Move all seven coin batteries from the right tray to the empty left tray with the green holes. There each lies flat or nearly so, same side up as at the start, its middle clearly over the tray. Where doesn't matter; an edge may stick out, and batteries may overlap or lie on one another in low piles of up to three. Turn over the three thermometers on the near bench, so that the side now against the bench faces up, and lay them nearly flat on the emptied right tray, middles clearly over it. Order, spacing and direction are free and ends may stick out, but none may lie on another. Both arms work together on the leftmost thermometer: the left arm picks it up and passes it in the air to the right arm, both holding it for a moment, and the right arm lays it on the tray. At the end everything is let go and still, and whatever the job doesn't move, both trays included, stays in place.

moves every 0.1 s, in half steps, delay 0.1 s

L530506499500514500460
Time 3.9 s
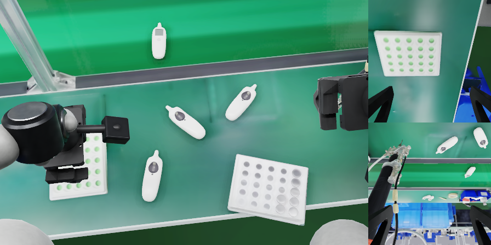C563 R558629324493583556401500488089e607624243 L446678319497600501513502401089e402591260

L558512500500528500460
L555510498498524498461
L552506502500524498482
L556510502500530502500e522496541
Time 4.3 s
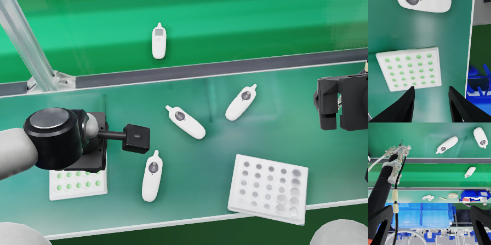C563 R558629324493583556401500488089e607624243 L456679320497600502497502400035e404592265

L552510500498526500500e522492539
L551502510502526498500
L557506512504530500500
L548512499500524500500
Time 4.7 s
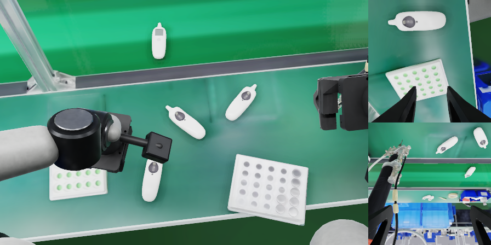C563 R558629324493583556401500488089e607624243 L467681320497600502476502403035e407593271

L555512498498524500500
L556512504500530502500
L550510499500524500500e528498537
L553508498500524500500e530496535
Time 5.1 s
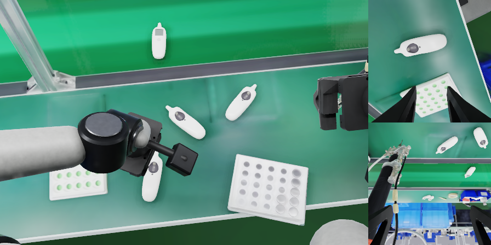C563 R558629324493583556401500488089e607624243 L479683319498600501459501409035e412595279

L560510506502530500500
L552508502500524498500
L551510497498524500500
L554514500500530502500
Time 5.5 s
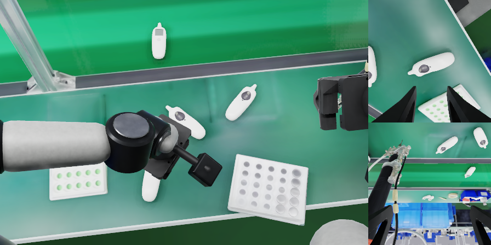C563 R558629324493583556401500488089e607624243 L488685320499600502445501417035e418596286

L550510499500526500500
L553508498498526500500
L556514504500530502500
L548510501500522500500
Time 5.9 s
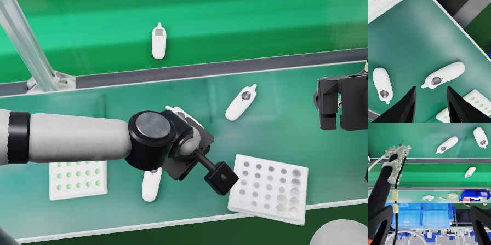C563 R558629324493583556401500488089e607624243 L500687320499600502429501430035e424598291

L553510494498524500500
L557516498500530502500
L548510499500524500500
L553510492498526500500
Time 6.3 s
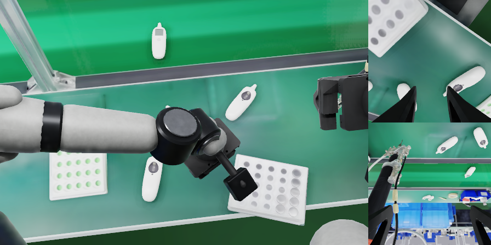C563 R558629324493583556401500488089e607624243 L512688319500600502417501444035e432601297

L557516498498530502500
L548512499500522500500
L555508496500524498500
L562512501500530500500
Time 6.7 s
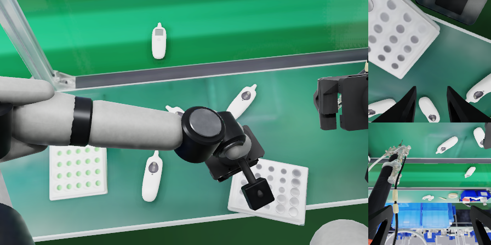C563 R558629324493583556401500488089e607624243 L521691319500600502409500459035e440604300

L550510501500522500500
L557506496498524498500
L564512501498532500500
L550508503500522500500
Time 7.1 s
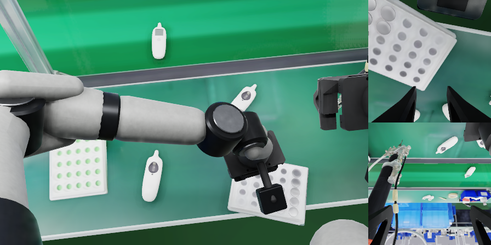C563 R558629324493583556401500488089e607624243 L532694320499600501402500478035e448607303

L557504494500524498500
L565510497500532500500
L550508501500522500500
L553504498500520498500
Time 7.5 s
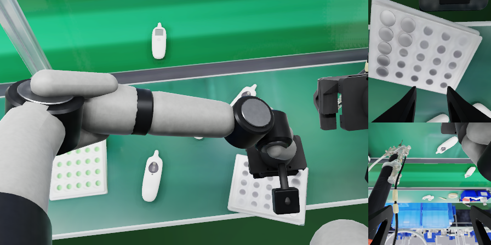C563 R558629324493583556401500488089e607624243 L543695319500600501400500495035e459609305

L550510499500524500500
L550510499500522500500
L537500496498514498500
L528500497500510498500
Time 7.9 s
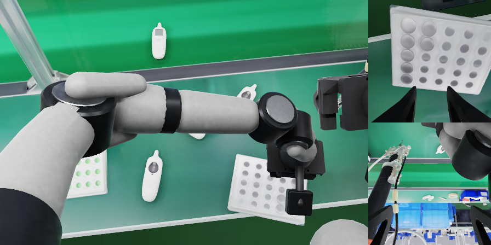C563 R558629324493583556401500488089e607624243 L552696318500600501401500510035e467611306

L526504503500510500500
L526506501500512500500
L526502499500510498500
L522500498500508498500
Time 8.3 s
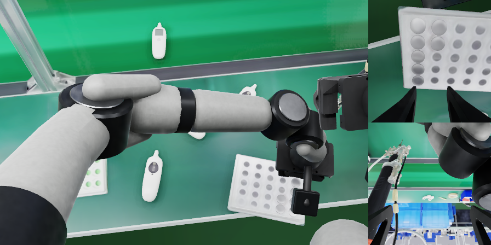C563 R558629324493583556401500488089e607624243 L555697318500600501402499517035e471612305

L518502500498506498500
L516502500498506498500
L516502500
L518500500500504498500
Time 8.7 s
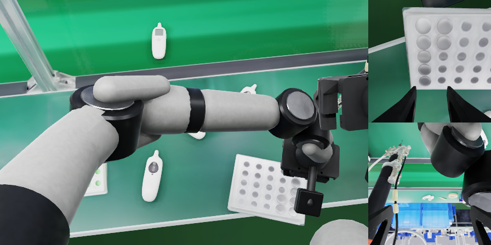C563 R558629324493583556401500488089e607624243 L557698318499600501402499521035e474612305

L518500500500506498500
L512500499
L508500499
L506500501
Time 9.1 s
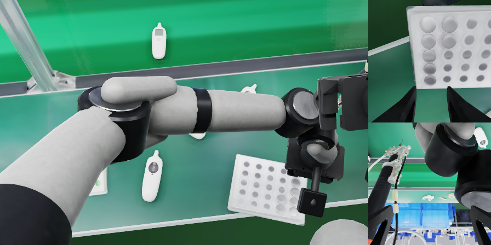C563 R558629324493583556401500488089e607624243 L559698318499600501403499524035e476613305

L506500501
L506500501
L506500501
hold
hold
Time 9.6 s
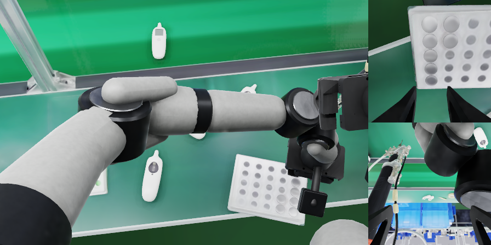C563 R558629324493583556401500488089e607624243 L559698318500600501403500524035e477613305

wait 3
L500510514502498500500
L501518524504498500500
L500516520
L501516510502500498500
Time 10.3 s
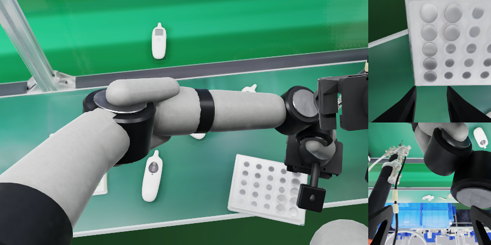C563 R558629324493583556401500488089e607624243 L559701322500600503403499522035e478614304

L503516506
L499518506
L498516504502500502500
L500512502
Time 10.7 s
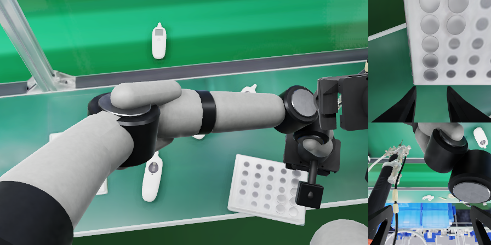C563 R558629324493583556401500488089e607624243 L560703324501600504402500522035e479615304

L500512498
L498512496
L497514494
L498512496
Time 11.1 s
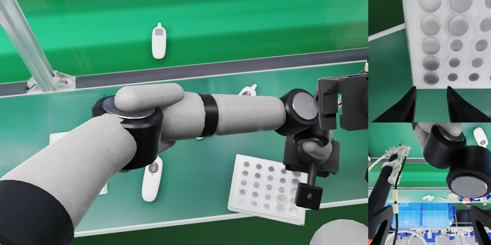C563 R558629324493583556401500488089e607624243 L560705324501600504402500522035e480616303

L498508498
L498506498
L498504500
L496504500
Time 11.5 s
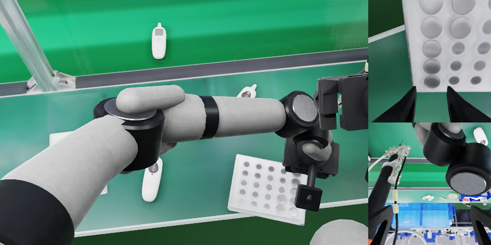C563 R558629324493583556401500488089e607624243 L561706324501600504402500522035e480616303

L496502500
L496502498
hold
hold
hold
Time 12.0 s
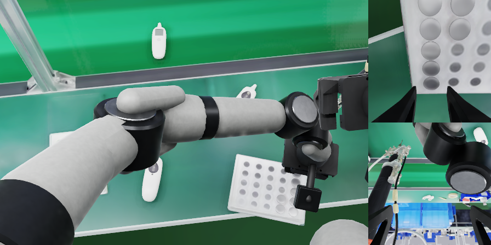C563 R558629324493583556401500488089e607624243 L560706323500600504403499523035e480617303

hold
L500504498
L498508498
L498510500
L498510500
L498510502
L500508500
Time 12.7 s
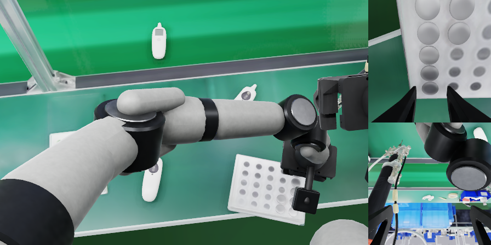C563 R558629324493583556401500488089e607624243 L560708323500600504403499523035e480617303

L500508500
L502508498
L502508500
L500510500
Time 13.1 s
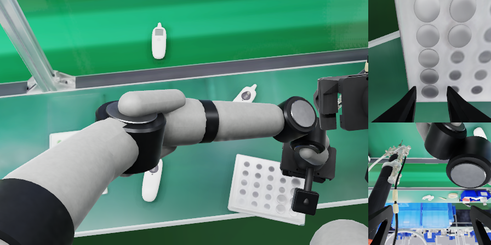C563 R558629324493583556401500488089e607624243 L560709323500600504403499523035e481618303

L498510500
L498508500
L498508500
L498508500
L498508500
L498508500
L498508500
L498510500
L498508500500500500479
L498508500500500500479
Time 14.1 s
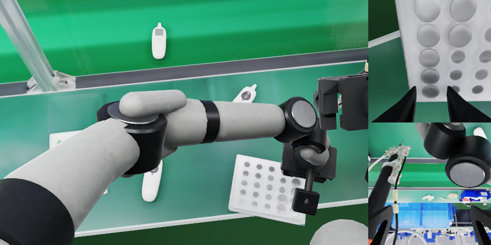C563 R558629324493583556401500488089e607624243 L561709322501600504403500523026e481618303

L494508501500500502489
L494508503
L494506503
L494506503
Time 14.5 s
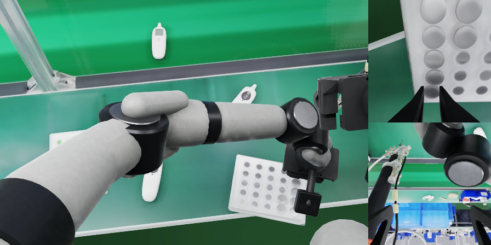C563 R558629324493583556401500488089e607624243 L561709322501600504403500523018e481618303

L493496509
L494486515
L468476513500496500500
L441468510500494500500
L433472505500492502500
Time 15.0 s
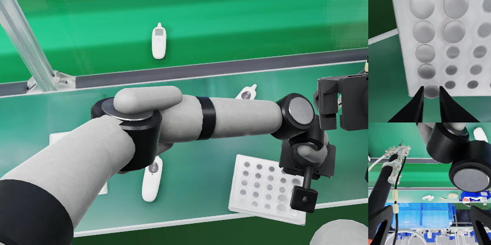C563 R558629324493583556401500488089e607624243 L556706322502600503403501523018e476616304

L428482510502490502500
L427488506500490502500
L427492504500492502500
L427496504500492500500
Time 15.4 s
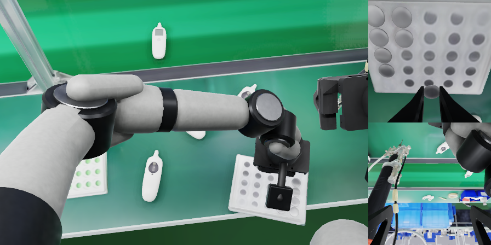C563 R558629324493583556401500488089e607624243 L542703324500600504402499517018e463611305

L428498500500492500500
L430498500500492500500
L430498500498492500500
L430498500498492500500
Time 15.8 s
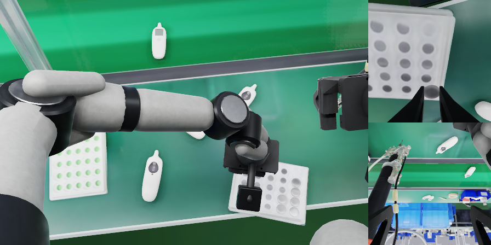C563 R558629324493583556401500488089e607624243 L528703323500600504401500513018e451607304

L432498501500492500500
L430498500500492498500
L429496502500492498500
L429498502500492500500
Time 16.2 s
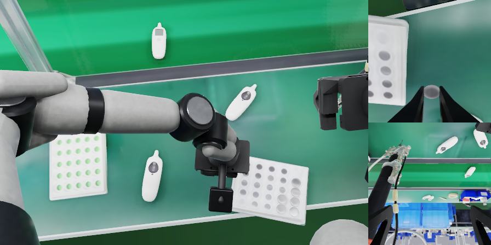C563 R558629324493583556401500488089e607624243 L513704323501600502400500507018e441603301

L431498503500494500500
L432498501500494500500
L432498501
L432498497500496500500
